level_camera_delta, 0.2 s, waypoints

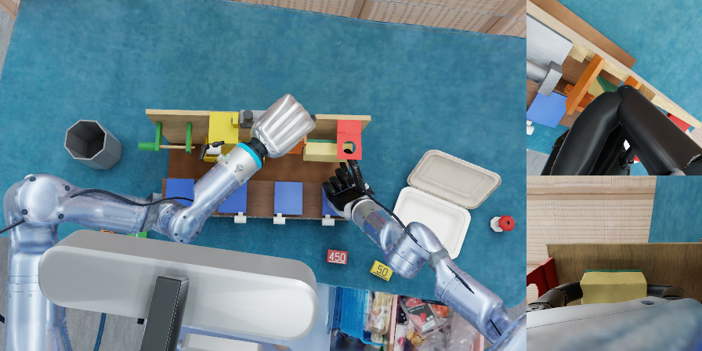R 176 959 210, 3 1 100, 0 100 -1, 59, tips -20 85 128, -34 130 146, -35 76 91, -47 74 74, -60 69 60. L 65 857 247, 33 93 13, 77 -35 54, 0, tips 4 98 105, 28 100 138, 31 83 91, 43 85 73, 56 79 58. Camera 1107, 0 98 17, 100 0 0

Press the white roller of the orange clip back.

R496497516499500500495t500500500i500500500 L500500500t500500500i500500500
